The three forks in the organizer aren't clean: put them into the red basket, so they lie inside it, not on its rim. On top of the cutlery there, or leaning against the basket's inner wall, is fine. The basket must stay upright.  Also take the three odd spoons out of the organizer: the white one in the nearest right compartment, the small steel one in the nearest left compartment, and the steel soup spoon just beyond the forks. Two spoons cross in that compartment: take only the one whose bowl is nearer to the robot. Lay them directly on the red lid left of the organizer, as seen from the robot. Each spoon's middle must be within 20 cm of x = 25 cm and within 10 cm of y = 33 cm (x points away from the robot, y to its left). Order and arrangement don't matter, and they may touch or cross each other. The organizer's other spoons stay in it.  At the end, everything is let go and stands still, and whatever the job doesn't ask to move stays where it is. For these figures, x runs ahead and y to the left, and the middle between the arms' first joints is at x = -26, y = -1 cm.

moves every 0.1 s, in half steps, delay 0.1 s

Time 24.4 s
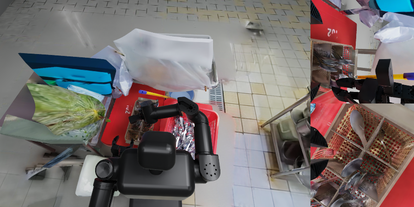C561 R485805375500600501464499593021e553709350 L449786347519528594598498481095e431735211

R499566492
R500570494
R499574492
R499574492
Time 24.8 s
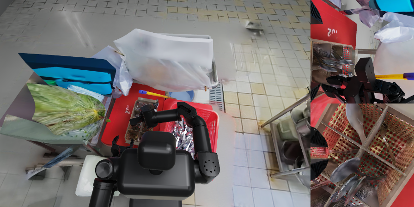C561 R485819376501600502464498593021e553724348 L449786347519528594598498481095e431735211

R499564490
R499554492
R498540496
R500536494
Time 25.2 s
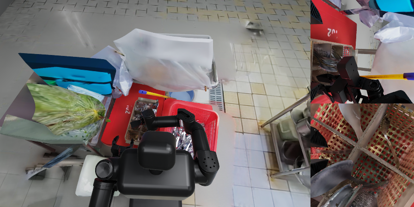C561 R485830375500600501464499593021e553736344 L449786347519528594598498481095e431735211

R500524496
R500518494
R500508498
R500502498
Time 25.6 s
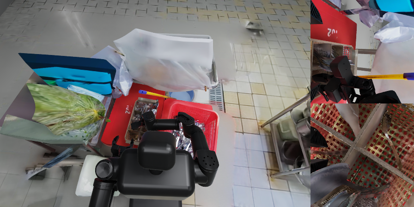C561 R485834375500600501464499593021e552741342 L449786347519528594598498481095e431735211

R500500500500500500479
R500500500500500500479
R500500500500500500487
R500500502500500500491
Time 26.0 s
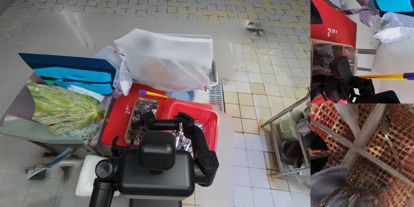C561 R485834374500600500464500593010e552742341 L449786347519528594598498481095e431735211

R500500502500500500491
R500500502500500500491
hold
hold
